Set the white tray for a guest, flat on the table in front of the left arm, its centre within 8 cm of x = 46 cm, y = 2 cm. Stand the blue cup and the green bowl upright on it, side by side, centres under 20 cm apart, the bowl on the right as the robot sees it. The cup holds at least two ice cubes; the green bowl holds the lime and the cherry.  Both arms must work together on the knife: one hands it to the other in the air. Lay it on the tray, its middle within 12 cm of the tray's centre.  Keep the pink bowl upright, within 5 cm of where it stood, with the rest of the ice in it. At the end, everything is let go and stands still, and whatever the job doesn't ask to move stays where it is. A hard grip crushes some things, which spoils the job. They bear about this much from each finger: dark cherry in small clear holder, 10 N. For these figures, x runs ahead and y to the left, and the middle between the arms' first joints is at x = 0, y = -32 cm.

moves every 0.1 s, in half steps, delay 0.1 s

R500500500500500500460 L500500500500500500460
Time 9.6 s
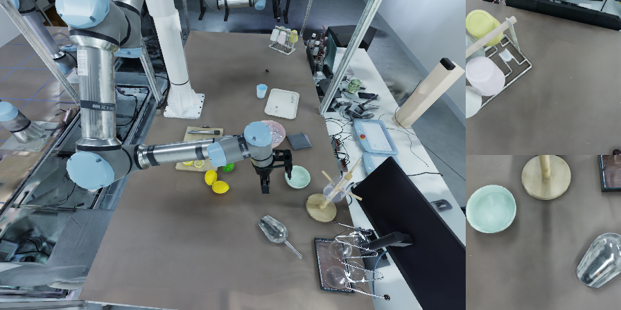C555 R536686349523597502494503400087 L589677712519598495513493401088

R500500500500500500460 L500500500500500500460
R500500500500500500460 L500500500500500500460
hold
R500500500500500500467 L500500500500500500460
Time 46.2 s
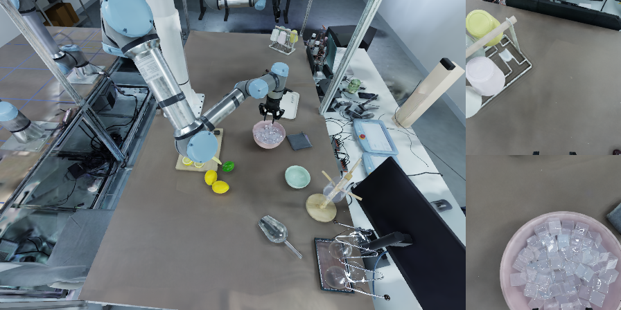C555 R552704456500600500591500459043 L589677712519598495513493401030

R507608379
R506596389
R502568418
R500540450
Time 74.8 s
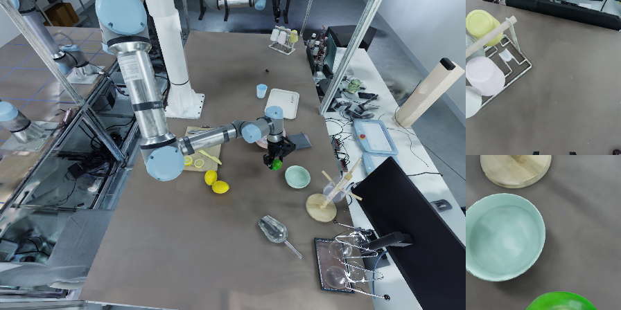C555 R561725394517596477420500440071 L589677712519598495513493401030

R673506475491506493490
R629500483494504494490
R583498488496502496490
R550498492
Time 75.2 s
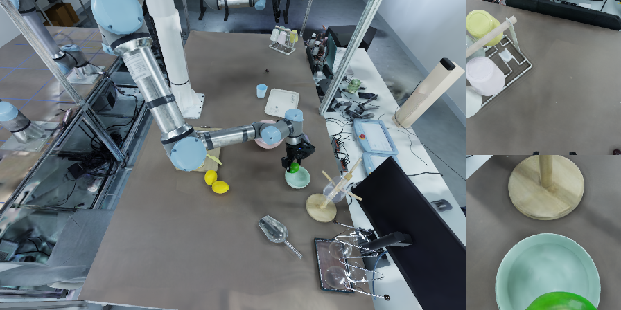C555 R583726391519594473419500441071 L589677712519598495513493401030

R526498496
R514498497
R508498497
R504498498
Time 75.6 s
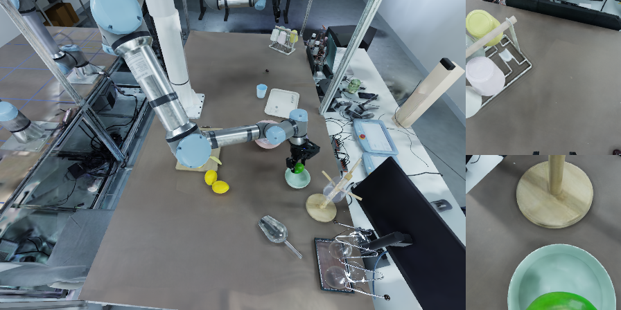C555 R587726390520594472419500442071 L589677712519598495513493401030

hold
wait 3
R500512498500504500490
R500522496500508500490
R502532496500510500490
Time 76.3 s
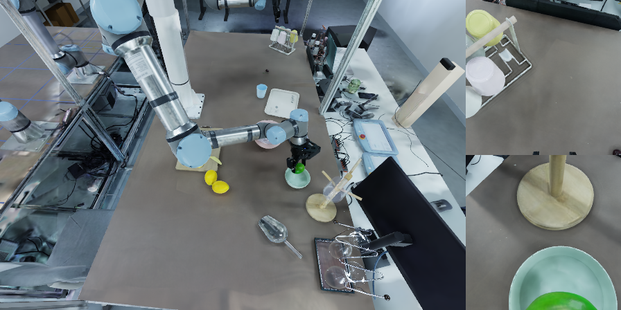C555 R588726390520594472419500442071 L589677712519598495513493401030

R502540496500512500490
R500544496500512502490
R502546496500514502490
R502546494500510502490
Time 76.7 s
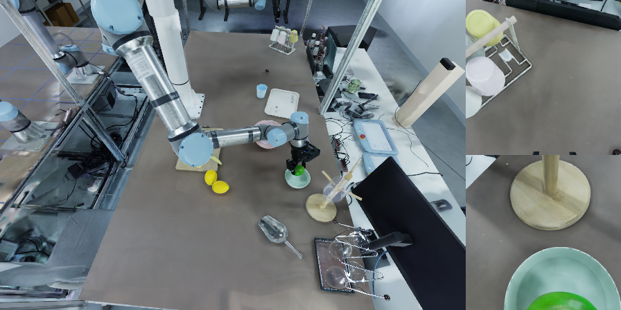C555 R588730389519594471416500446071 L589677712519598495513493401030

R502546494500508500490
R504546494
R503546492
R503546492
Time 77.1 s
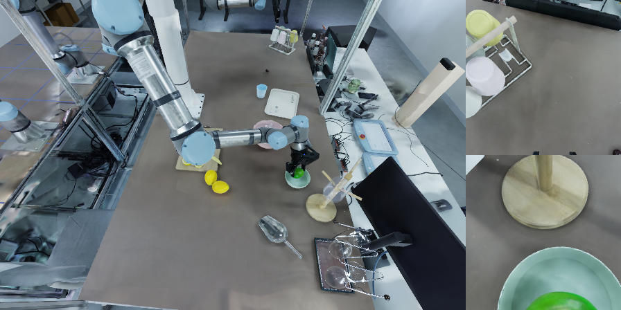C555 R589735388517594470414500449071 L589677712519598495513493401030

R505546492
R505544492
R505544492
R504536494
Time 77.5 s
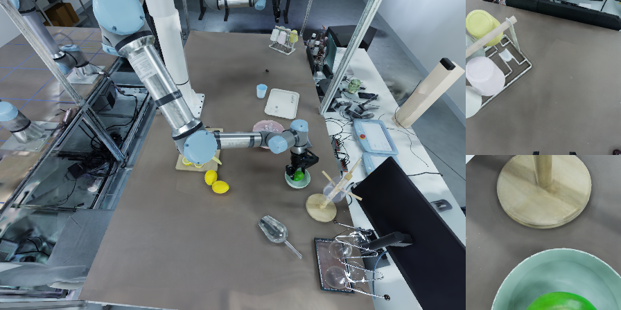C555 R589740386518594470414500450071 L589677712519598495513493401030

R502530496
R500522498500498502514
R498514500500498502512
R498510502500498502512
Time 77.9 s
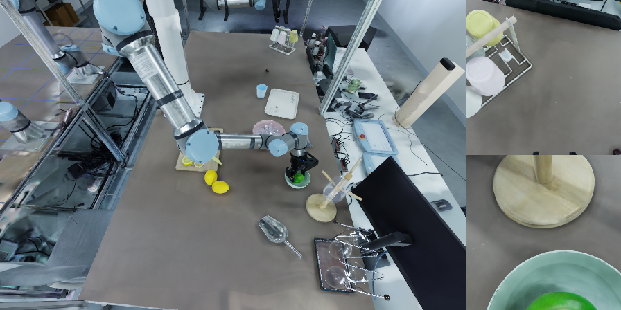C555 R590744385517594470414500450071 L589677712519598495513493401030

R498506504500500500512
R498506504500500500511
R498504504
R498504504
